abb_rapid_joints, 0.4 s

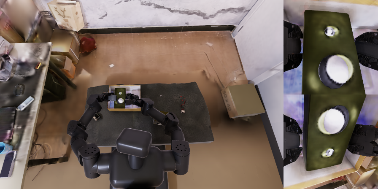R joints -45 -10 71 -59 6 17 16, 555 92 62, 50 55 -67, 84 -9 54, 0. L joints -41 39 -56 -69 -16 8 -45, 561 235 66, 36 -30 -88, -92 4 -39, 0. Camera 62 -24 1437, 35 -2 -94, -3 -100 1
T_ROB_R: MoveAbsJ [-44.5,-9.7,71.3,-59.3,5.9,16.7,16.1], vmax, fine, tool0;
T_ROB_R: g_MoveTo 0.0;
T_ROB_L: MoveAbsJ [-41.3,39.3,-55.9,-68.7,-16.2,8.2,-45.5], vmax, fine, tool0;
T_ROB_L: g_MoveTo 0.0;

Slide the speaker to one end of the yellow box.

T_ROB_R: MoveAbsJ [-44.4,-9.8,71.3,-59.7,5.9,16.9,16.2], vmax, fine, tool0;
T_ROB_L: MoveAbsJ [-41.4,39.2,-55.9,-68.7,-16.2,8.4,-45.3], vmax, fine, tool0;
